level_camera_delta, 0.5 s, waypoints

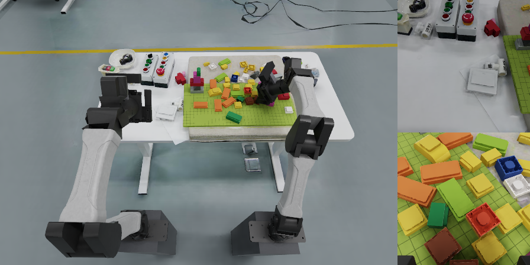R 280 732 621, -60 70 39, 52 -3 85, 28. L -207 580 425, 2 65 76, 100 1 -3, 74. Camera 802, 0 85 52, 100 0 0

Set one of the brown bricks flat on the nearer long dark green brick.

R482433464501500499472 L500500500500500500500
